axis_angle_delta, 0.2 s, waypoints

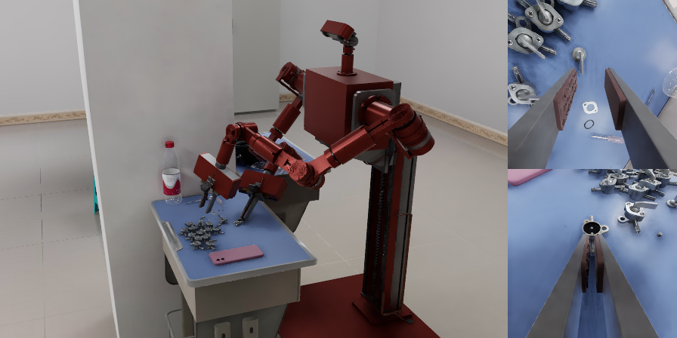R 370 16 18, 65 49 -58, 60 -80 0, 5. L 493 -34 50, 25 -27 -93, 46 -81 36, 26. Camera 943 1677 830, -32 -88 -34, -94 34 0

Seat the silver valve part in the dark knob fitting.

right position: -0.1 0.0 -0.1; rotation: -0.21 0.97 0.15 0.2; gripper: 0.1
left position: 0.2 0.1 -1.2; rotation: 0.59 0.81 0.02 1.8; gripper: 1.3
